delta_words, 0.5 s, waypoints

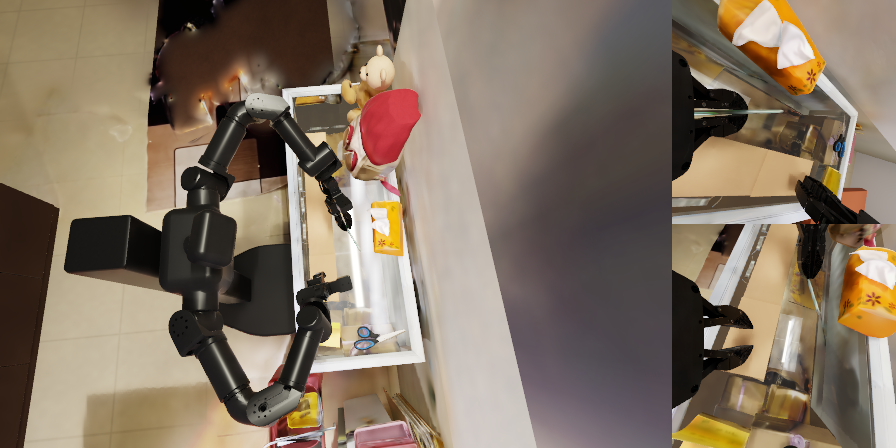R -51 1308 159, 12 95 30, 29 26 -92, 31. L 39 1327 386, 30 80 -52, -86 0 -51, 8. Camera 1356, 0 96 29, 100 0 0

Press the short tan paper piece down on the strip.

R right 1 tipaway 0 open 1 L right 1 down 7 tipaway 0 close 8
